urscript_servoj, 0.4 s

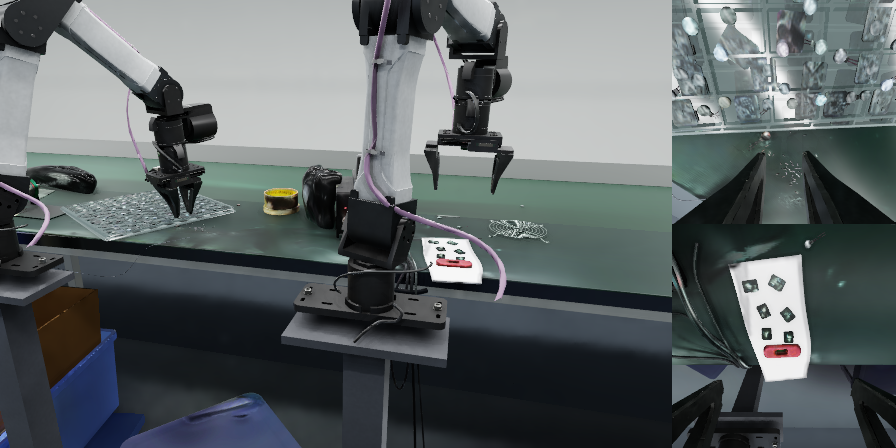R joints -23 95 77 -72 0 -23, 269 -422 136, -1 1 -100, 1 -100 -1, 89. L joints -27 106 66 -46 0 -87, 302 154 36, 7 -4 -100, 86 -51 8, 25. Camera -577 -409 337, 92 23 -32, 25 -97 0
servoj([-0.3985, 1.6545, 1.3358, -1.2610, -0.0052, -0.4071]) # right
rq_move(1) # right
servoj([-0.4788, 1.8500, 1.1570, -0.7947, -0.0023, -1.5166]) # left
rq_move(183) # left

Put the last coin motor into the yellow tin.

rq_move(0) # right
servoj([-0.4690, 1.8494, 1.1527, -0.8072, 0.0009, -1.5016]) # left
rq_move(181) # left
